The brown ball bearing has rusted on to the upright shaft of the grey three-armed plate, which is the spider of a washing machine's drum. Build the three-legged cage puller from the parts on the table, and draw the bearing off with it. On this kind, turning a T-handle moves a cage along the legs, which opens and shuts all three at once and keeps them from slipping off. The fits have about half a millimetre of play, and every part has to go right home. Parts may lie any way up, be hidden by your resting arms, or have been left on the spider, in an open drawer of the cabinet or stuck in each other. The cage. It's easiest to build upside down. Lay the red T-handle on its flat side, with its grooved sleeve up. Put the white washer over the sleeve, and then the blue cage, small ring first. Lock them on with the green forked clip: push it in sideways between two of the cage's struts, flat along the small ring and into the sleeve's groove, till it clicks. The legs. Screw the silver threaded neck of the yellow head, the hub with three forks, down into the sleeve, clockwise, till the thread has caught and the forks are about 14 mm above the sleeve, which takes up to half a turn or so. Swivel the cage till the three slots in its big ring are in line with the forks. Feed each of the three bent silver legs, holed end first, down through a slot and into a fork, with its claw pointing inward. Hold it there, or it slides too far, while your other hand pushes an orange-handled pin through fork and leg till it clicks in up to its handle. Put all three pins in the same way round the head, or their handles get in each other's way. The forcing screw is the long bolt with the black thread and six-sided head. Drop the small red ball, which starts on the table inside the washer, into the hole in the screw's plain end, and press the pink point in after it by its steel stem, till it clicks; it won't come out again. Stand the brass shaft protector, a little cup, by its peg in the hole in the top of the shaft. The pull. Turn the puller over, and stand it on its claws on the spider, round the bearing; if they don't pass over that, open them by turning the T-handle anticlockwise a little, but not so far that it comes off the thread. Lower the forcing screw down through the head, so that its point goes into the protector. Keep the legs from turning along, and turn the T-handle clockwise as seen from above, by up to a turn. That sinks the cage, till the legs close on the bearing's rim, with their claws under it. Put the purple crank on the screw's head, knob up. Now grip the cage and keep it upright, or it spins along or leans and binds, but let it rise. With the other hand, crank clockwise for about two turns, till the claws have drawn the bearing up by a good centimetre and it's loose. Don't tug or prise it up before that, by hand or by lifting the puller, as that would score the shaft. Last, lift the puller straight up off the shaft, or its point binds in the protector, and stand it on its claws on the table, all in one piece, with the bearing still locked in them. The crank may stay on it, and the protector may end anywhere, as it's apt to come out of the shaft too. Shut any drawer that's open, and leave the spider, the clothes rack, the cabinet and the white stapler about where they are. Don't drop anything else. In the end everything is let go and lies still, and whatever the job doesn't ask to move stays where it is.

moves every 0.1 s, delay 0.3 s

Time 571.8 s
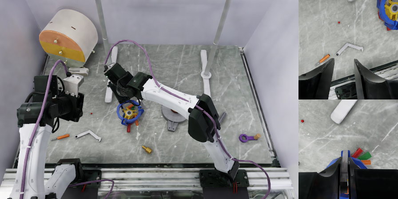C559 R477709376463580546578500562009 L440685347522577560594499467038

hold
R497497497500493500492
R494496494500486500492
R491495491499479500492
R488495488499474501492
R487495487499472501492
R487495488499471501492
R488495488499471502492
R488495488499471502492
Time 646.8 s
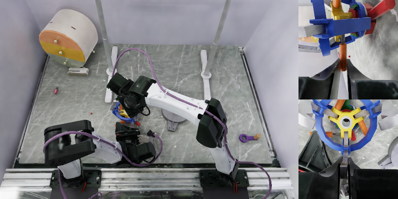C559 R491707355481593530580498559009 L477722351491530595513595472011

R502499497 L507500501500500496490
R502498496 L507500501500501496490
R503498496 L507500501499501496490
R503497496 L507501501499501496490
R503497495 L507501501499501496490
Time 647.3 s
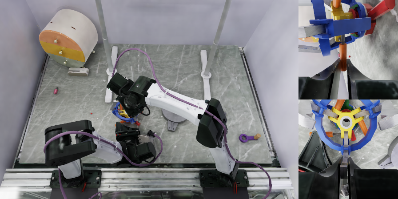C559 R491707355481593530580498559009 L477722351491529595513595472011

R503497495 L507501501499501496490
R503497495 L507501501499501496490
R503497495 L507500501499501496490
R503497495 L507500501499501496490
R503497495 L507501501499501496490
R503497495 L507501501499501496490
R503497495 L507501501499501496490
R503497495 L507500501499501496490
R503497495 L507501501499501496490
R503497495 L507501501499501496490
R503497495 L507501501499501496490
R503497495 L507501501499501496490
R501498497 L505500501500500497490
R500500499500500500492 L503500500
R500499499500500500514 L502500500500500499490
R500499499500500500505 L500500499
hold
R506500501502501497495
R506500501502501497500
R507500502502501496500
R507499502502501496500 L500500499
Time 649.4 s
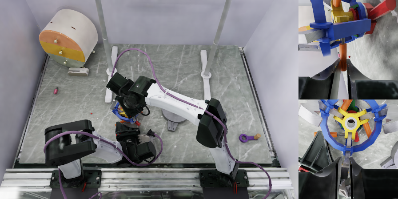C559 R490707354478593528580501560014 L477722351491529595514595472011

R507499502502501496500 L500499500
R506499501501501497500 L501499501
R506499501501501497500 L501499502
R506499501 L502499502
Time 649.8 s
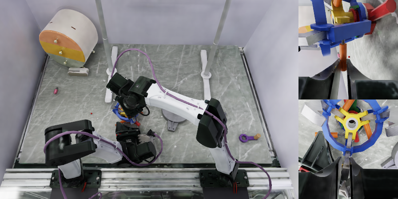C559 R489708354478593529580501560014 L477722351491530595514595472011

R505499501 L503499502
R504498501 L503499503
R502498501 L503499503
R501498501 L503499503
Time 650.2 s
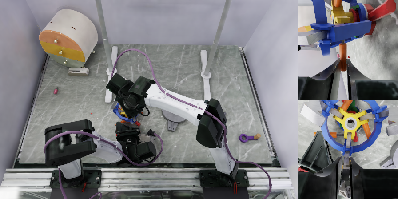C559 R490708354479593530580499560014 L478722351492530595515595472011

R500498501 L503499503500500503490
R499498500 L502499503500500503490
R498498500 L501499503500500503490
R498498500 L500499502500500503490
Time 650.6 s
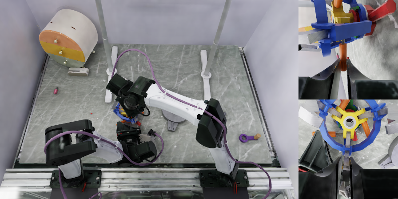C559 R491708354482594530580497560014 L479722352492530595516595471011

R498498500 L500499501500500503490
R498498500
R498498500
R498498501
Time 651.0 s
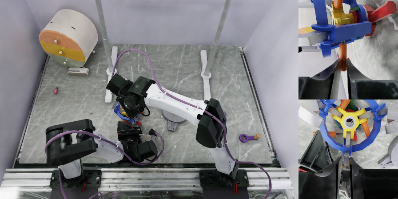C559 R491708354482594530580497560014 L479722352492530595516594471011

R498498501
R498498500
R498499500
R498499500
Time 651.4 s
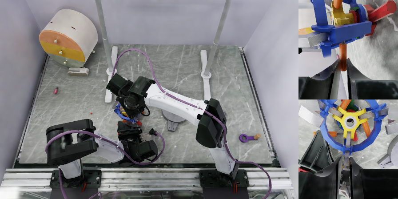C559 R492708355482594530580496559014 L480722352492530595515595471011

R498499500
R498499500
R498499500
R498499500
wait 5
R499499500500500501486
R499499500500500501486
R499499500500500501490
R499499500500500501490
